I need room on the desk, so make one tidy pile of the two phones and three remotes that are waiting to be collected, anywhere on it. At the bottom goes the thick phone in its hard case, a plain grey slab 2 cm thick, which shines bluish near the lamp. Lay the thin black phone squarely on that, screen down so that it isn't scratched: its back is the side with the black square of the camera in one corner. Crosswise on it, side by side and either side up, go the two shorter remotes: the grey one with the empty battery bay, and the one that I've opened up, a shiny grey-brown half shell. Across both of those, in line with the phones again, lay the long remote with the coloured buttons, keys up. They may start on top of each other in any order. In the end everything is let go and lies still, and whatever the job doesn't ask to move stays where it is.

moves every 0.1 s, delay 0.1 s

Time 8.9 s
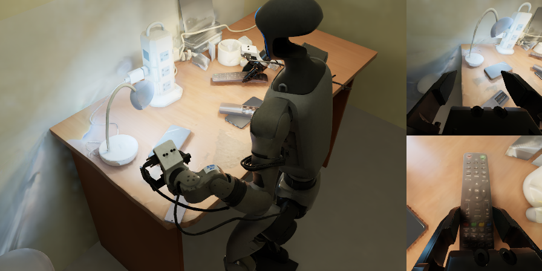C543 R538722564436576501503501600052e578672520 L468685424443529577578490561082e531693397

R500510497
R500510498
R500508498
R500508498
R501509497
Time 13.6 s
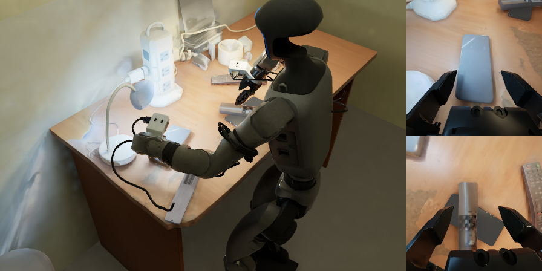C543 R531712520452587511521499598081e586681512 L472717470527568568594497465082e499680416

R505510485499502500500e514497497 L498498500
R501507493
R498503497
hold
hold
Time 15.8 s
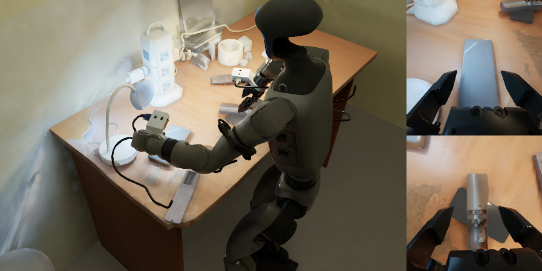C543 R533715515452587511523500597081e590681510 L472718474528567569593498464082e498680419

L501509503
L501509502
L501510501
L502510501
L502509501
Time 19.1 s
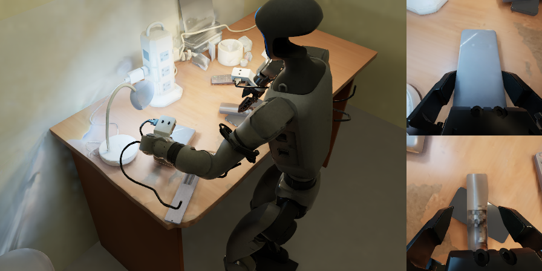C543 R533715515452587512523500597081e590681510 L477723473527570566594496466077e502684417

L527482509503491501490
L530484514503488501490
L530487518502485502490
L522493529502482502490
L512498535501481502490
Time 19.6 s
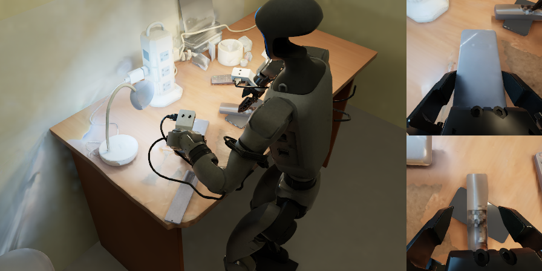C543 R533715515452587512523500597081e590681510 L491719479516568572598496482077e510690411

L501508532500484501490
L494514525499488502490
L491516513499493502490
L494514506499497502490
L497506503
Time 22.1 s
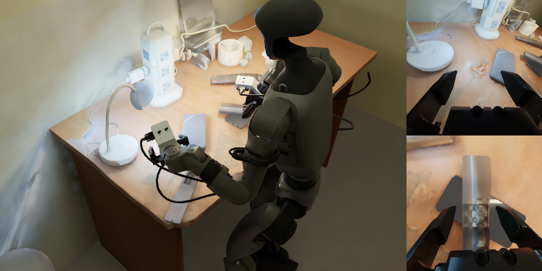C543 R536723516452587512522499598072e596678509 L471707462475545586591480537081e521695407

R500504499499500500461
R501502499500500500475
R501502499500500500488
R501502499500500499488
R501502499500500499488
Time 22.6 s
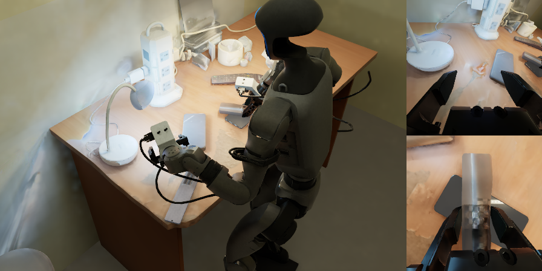C543 R536724516452587512522499598046e596678508 L471707462476545586591479537081e521695406

R501502499
R501501499
R501502498
R501501499
R499492502
R496483505499499499490
R481480520499495500490
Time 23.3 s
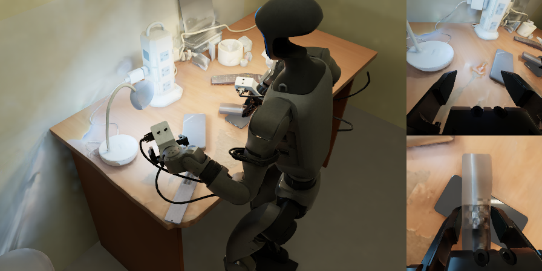C543 R536724515452587512522499598046e596678509 L471707462476545586591479536081e521695406

R466481535500492502490
R461492544500492501490
R463502545500492499490
R467508541500493499490
R472511538501493499490
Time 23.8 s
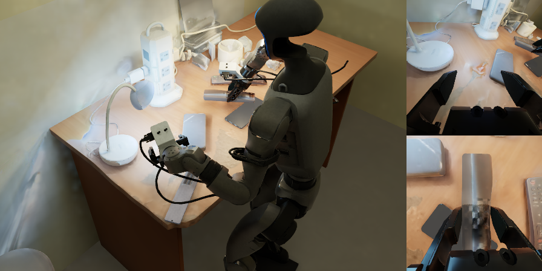C543 R521718530450587504509501600046e582671520 L471707462476545586591479536081e521695406

R480514530501495500490
R485515524502497501490
R490513514
R492508510
R494502507
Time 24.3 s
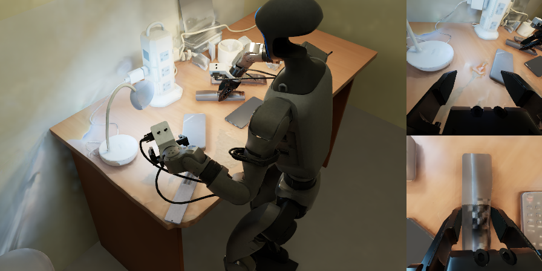C543 R515725539452588500503501600046e572670522 L471707462476545586591479536081e521695406

R496501505
R497500503500500500516
R498501502500500500516
R498499502500500500511
R499499502
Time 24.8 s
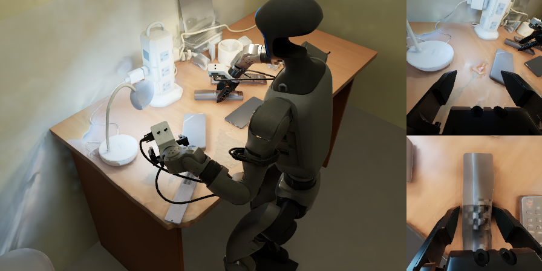C543 R514726541450587500502501600059e571670522 L471707462476545586591479536081e521695406

R500499502
R500499502
R500499502
R500499502
R500499502
R500499502
R503485500501498499521
R507472498501495499521
R524467486502479497512
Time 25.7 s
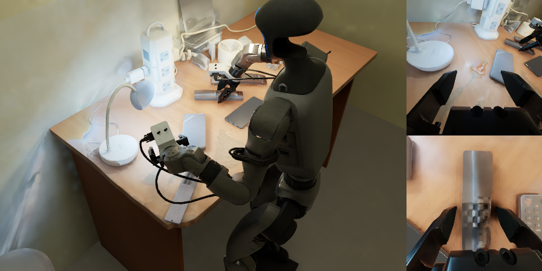C543 R516725541453588501500500600074e573669522 L471707462476545586591479536081e521695406

R537469476503466497500
R546480468503457495500
R545488464502454495500
R538493468502458497500
R534497473502462498500
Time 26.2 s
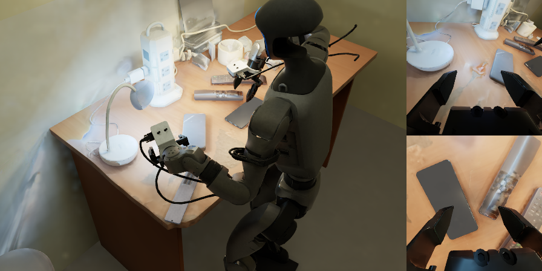C543 R536717530468593482452501588081e587655524 L471707462476545586591479536081e521695406

R522504481502472499500
R515509488502479500500
R506507495502489501500
R502502499501495501500
R498498503
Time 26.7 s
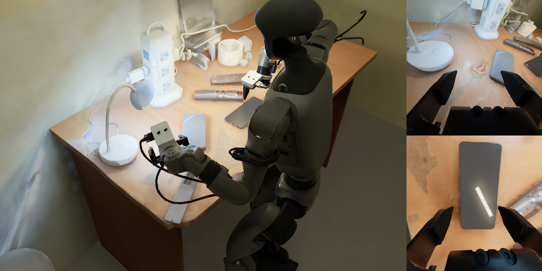C543 R545720523478594473426502567081e591651523 L471707462476545586591479536081e521695406

R497497503
R497498503e502503499
R497498504e502503499
R496497504
R497497504
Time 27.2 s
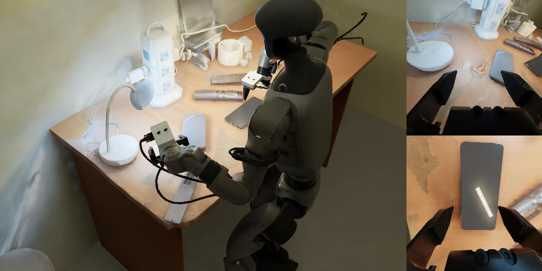C543 R545720523478594473425502566081e591652523 L471707462476545586591479536081e521695406

R498498502
R498499501
hold
hold
hold
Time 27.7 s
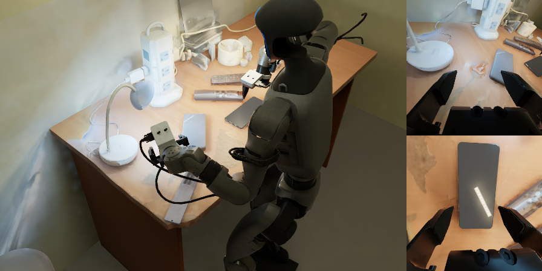C543 R544720523478594474425500566081e591652523 L471707462476545586591479536081e521695406

hold
R499501498
R498502497
R497502496
R496503495500500500500
R498503495
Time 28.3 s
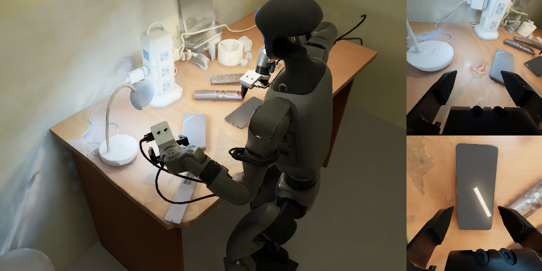C543 R543720523477594474425500567081e591653523 L471707462476545586591479536081e521695406

R498504495
R498505496
R498505496500501500500
R499505497
R499505497
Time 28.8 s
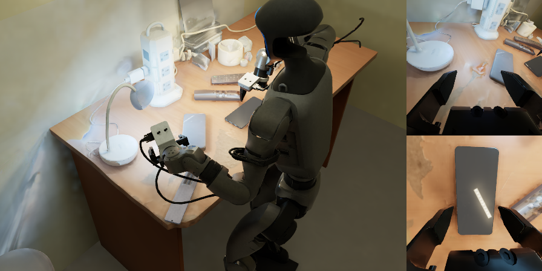C543 R542721522477594475426500567081e590655523 L471707462476545586591479536081e521695406

R499506496
R500506497
R501506499
R501506500
R500506499
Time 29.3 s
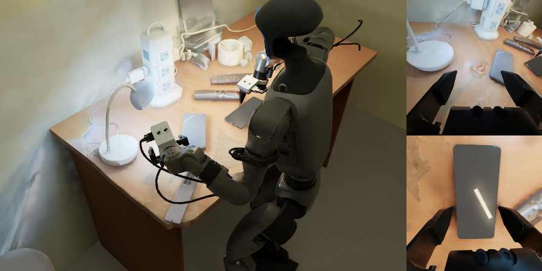C543 R542724521477594475426501568081e590657523 L471707462476545586591479536081e521695406

R500506499
R500506499
R500507499
R500506499
R500504499
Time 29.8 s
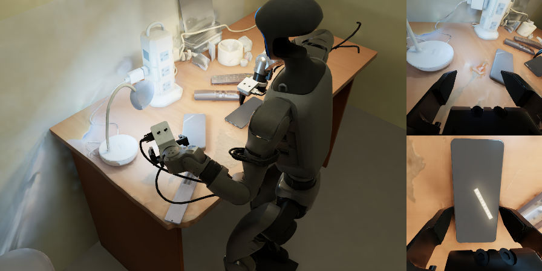C543 R542726521477594475427501568081e589658523 L471707462476545586591479536081e521695406

R500502499
R501502498
R501502498
R501502498
R501501498
R502501498
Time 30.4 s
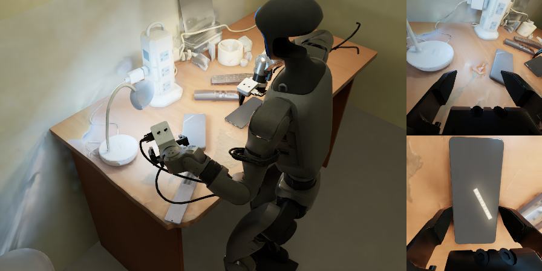C543 R541726521477594475426500568081e589659523 L471707462476545586591479536081e521695406

R502501498
R502501498499500500481 L505487501508504498500
R502501498499500500481 L510473501516509495500
R499490494496500501485 L518454502528516491500
R496479491493501501485 L522442503535520488500
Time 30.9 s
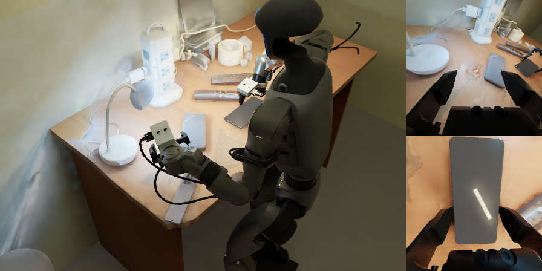C543 R541726521477594475426500568078e589659523 L474702462484536592592471527081e521695406

R483465478483502506485 L525436503539522487500
R471458468474503511490 L526437503539523487500
R464455459467504514490 L525444504535521488500
R460454457464504516490 L524450506531519489500
R460454457463505516490 L521466512522513492500
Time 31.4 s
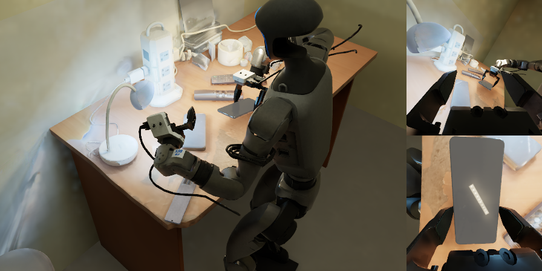C543 R533714510466579449429514569078e589659523 L484676464516483597585451478081e517694410

R460454457462505516490 L519478517515509494500
R461455458463505516490e488532492 L513489512507505498500e503502505
R462455459463505516490e485536488 L508494507503503500500e500500498
R463455461464505515490 L504497503
R464455463464505515490 L502498502
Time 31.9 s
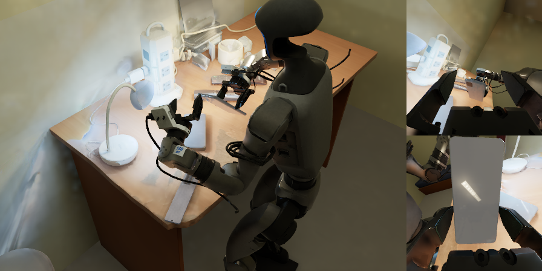C543 R516698491446531422429534562078e583672519 L489669468523466591578451462081e517695414

R465457464465505515490 L502499502
R468460466466504514490 L502499501
R473465471471503513490
R477469475475503511490
R482475480481503509490
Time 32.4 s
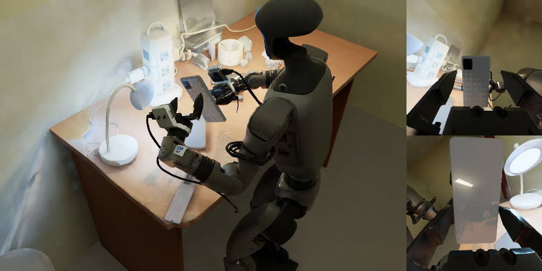C543 R500684475439480423425547548078e574686509 L489669468524466591578451461081e517695414

R486478483484502508490
R492484490490501507490e490508485
R497488495495499505490e495504491
R501491498499499504490
R502492498499499503490
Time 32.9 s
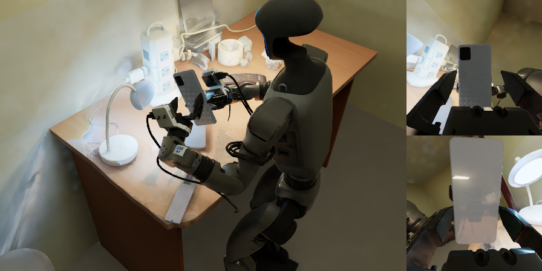C543 R495680471438465430424549543078e569690502 L489669468524466591578451461081e517695414

R502491498499499504490
R502490497499499504490
R502491498499499503490
R501493499
R500496500
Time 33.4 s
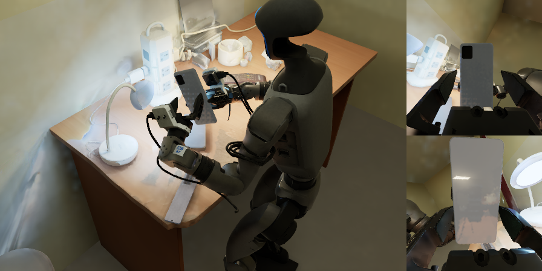C543 R495678470439463430423548542078e569690502 L490669468524466591578451461081e517695414

hold
hold
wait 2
L501501503
L502501506500501500500
L503501508
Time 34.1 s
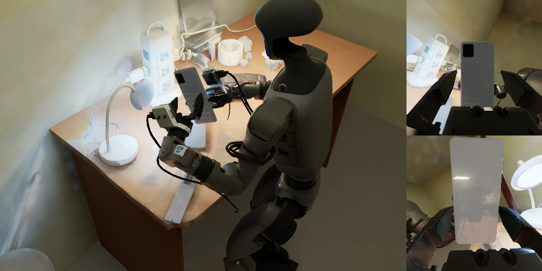C543 R495678470439462430422547542078e569690502 L490669468524465591578451461081e518695414

L501501506
L501501507501501500500
L502501508
L502502509
L501502506
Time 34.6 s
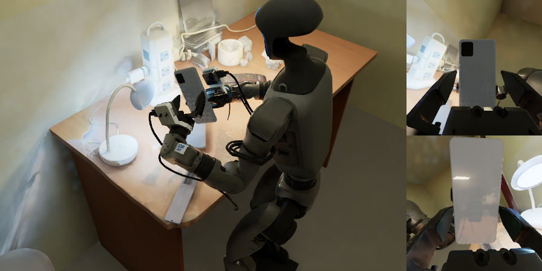C543 R495678470439463430422547542078e569690502 L491669471525464590577451459081e518696416

L502501506
L503501507
L504501509
L502501507
L503501506
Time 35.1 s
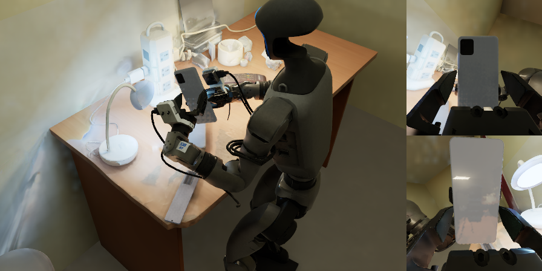C543 R495678470439463430422547542078e569690502 L492669474525464590577451459081e519696417

L503501507
L503501507
L502502505
L501501503
hold
